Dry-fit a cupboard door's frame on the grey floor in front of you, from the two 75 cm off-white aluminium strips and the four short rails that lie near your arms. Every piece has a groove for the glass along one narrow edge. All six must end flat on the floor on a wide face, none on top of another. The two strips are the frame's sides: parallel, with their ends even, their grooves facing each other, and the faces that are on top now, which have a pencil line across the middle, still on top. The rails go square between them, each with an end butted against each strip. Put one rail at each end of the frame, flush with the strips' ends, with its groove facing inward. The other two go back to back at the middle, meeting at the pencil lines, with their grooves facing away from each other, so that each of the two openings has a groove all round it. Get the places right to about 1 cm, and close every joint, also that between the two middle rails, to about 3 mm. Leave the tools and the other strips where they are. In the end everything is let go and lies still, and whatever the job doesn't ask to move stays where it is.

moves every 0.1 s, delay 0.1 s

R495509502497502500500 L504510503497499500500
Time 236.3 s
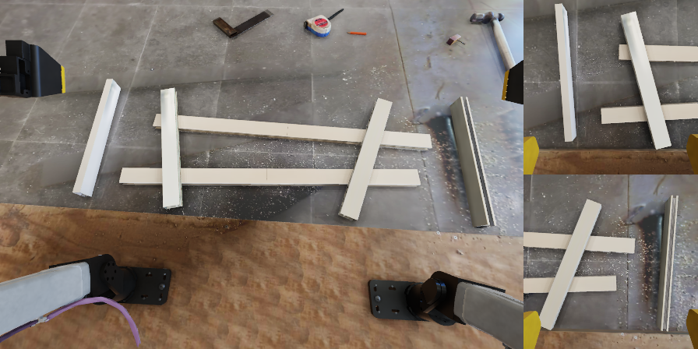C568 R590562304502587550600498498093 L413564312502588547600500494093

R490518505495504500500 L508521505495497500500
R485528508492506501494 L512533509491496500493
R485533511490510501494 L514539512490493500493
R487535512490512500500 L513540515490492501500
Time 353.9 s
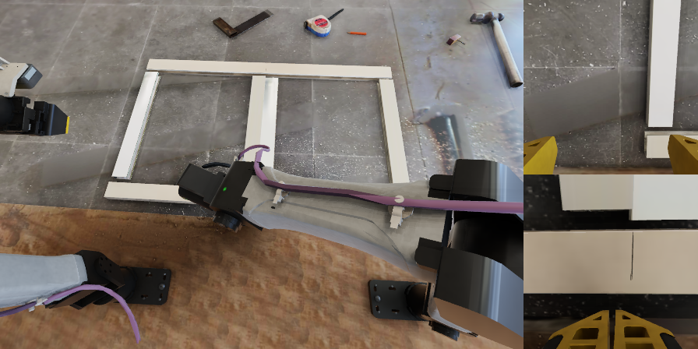C568 R489635280499598518600502495000 L385602317501596530600500495069

R502512500502501498500
R502511500502501498500
R502511500502501498500
R502511500502501498500
R502511500502501498500
R502511500502501498500
R503511500502501497500
R503509499
R501505500
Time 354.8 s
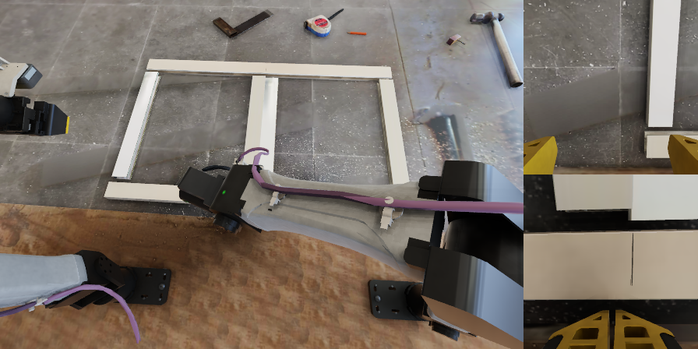C568 R489637280500598520600501494000 L385602317501596530600500495069

hold
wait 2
R501501504
R502502508
R502501511
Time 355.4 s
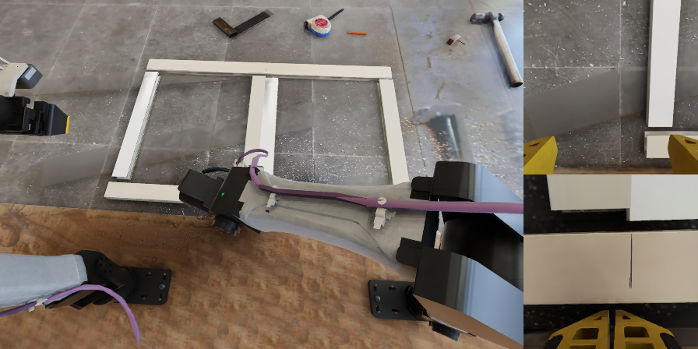C568 R489638280501598520600500494000 L385602317501596530600500495069

R502501515
R501500517
R501498519
R499497516
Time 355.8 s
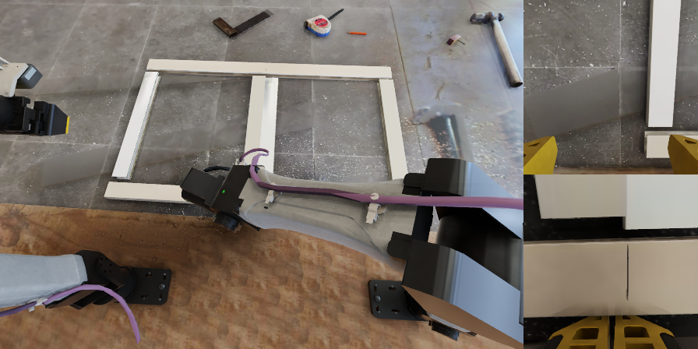C568 R490640282503598520600498494000 L385602317501596530600500495069

R497495516
R496494517
R496494519501499503500
R496494520501499503500
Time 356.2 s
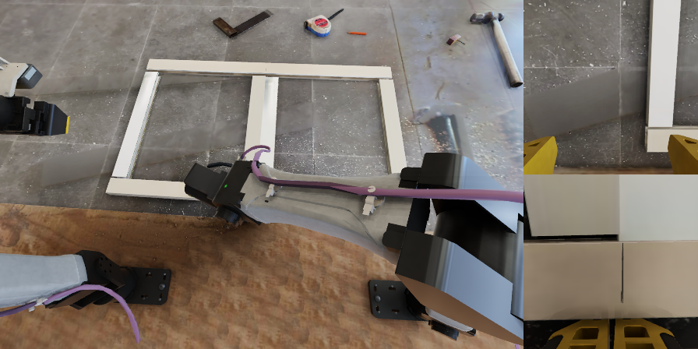C568 R491640284503598520600498494000 L385602317501596530600500495069

R496494520501499503500
R494494517501499503500
R494494515501499503500
R494494513
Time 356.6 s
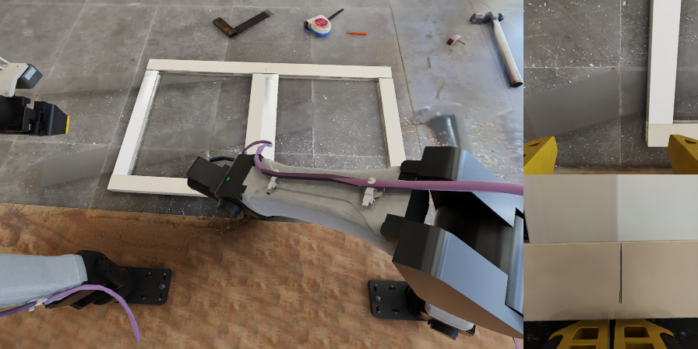C568 R491640286503598520600498494000 L385602317501596530600500495069

R494494512
R494494512
R494494512501500503500
R495494510
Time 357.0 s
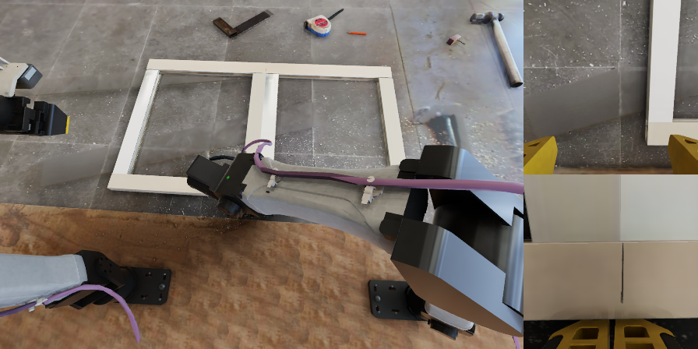C568 R491640287503598520600498495000 L385602317501596530600500495069

R497495506
R497497504
R497497503
R497497503
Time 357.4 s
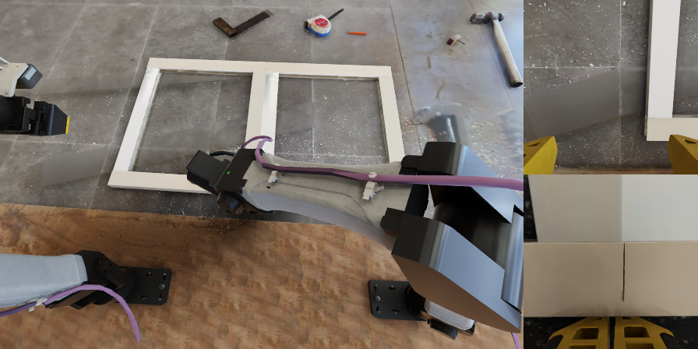C568 R491640288502598520600499495000 L385602317501596530600500495069

R497497503
R497497503
R497497503
R498497503
R499498503
R500499502
hold
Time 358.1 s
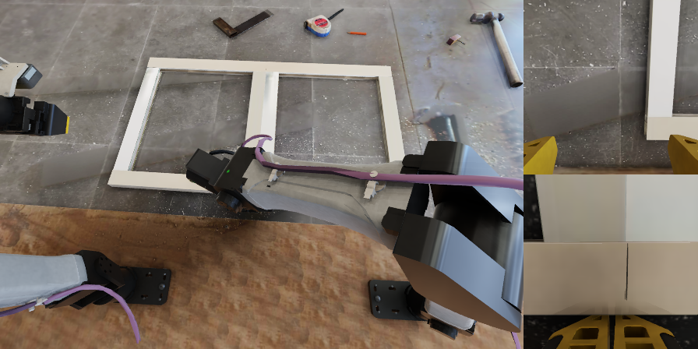C568 R490639289501598520600500495000 L385602317501596530600500495069

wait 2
R499496493
R499493485
R499479483
R499465483
R502443483500500500514
R505424484500500501505
R523431487500500500505
